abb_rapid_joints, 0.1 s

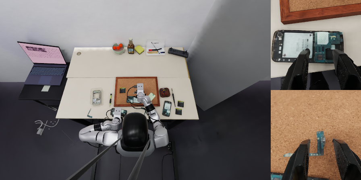R joints -54 -3 16 19 49 55 -47, 412 -29 55, 74 4 -67, 5 -100 0, 33. L joints -15 71 -49 -56 -90 16 68, 200 130 47, 64 -9 -77, -12 -99 1, 33. Camera -46 -2 1002, 44 1 -90, 1 -100 -1
T_ROB_R: MoveAbsJ [-54.5,-2.7,15.5,18.8,48.7,55.2,-46.9], vmax, fine, tool0;
T_ROB_R: g_MoveTo 32.8;
T_ROB_L: MoveAbsJ [-15.3,70.9,-48.9,-55.6,-89.9,15.5,68.5], vmax, fine, tool0;
T_ROB_L: g_MoveTo 32.7;

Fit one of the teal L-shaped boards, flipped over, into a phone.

T_ROB_R: MoveAbsJ [-54.0,-3.2,16.8,21.4,47.2,52.3,-43.7], vmax, fine, tool0;
T_ROB_R: g_MoveTo 34.2;
T_ROB_L: g_MoveTo 33.7;
